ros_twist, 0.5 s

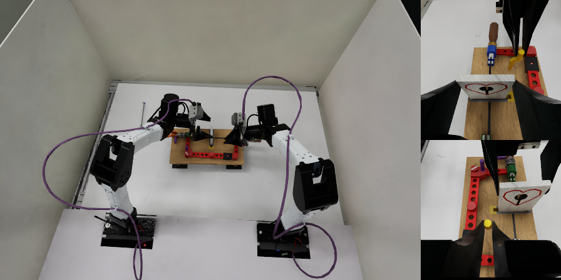R 330 -67 163, -1 95 -31, 100 1 0, 10. L 386 1 166, 4 -98 -19, -100 -3 -5, 76. Camera -108 -23 984, 47 2 -88, 5 -100 0

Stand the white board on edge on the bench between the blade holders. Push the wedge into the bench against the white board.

right_twist: {linear: {x: 0.000, y: 0.000, z: 0.000}, angular: {x: 0.00, y: 0.00, z: 0.00}}
right_gripper: {position: 0.000}
left_twist: {linear: {x: 0.002, y: 0.000, z: -0.022}, angular: {x: 0.00, y: 0.03, z: -0.02}}
left_gripper: {position: 0.058}
